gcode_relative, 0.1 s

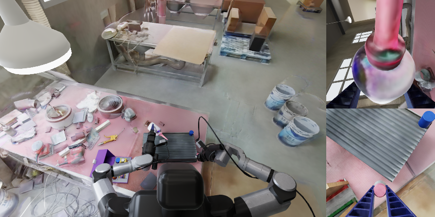R 385 -236 216, 42 32 -85, 60 -80 0, 20. L 583 93 270, 99 -15 -7, -4 17 -99, 64. Camera -73 43 1234, 66 -3 -75, -2 -100 2

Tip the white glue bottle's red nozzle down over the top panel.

T1 G91 G1 X0.0 Y0.0 Z0.0 A0.0 B0.0 C0.0 S5.5
T2 G91 G1 X-0.9 Y8.8 Z-2.7 A-4.0 B1.0 C1.3 S45.5
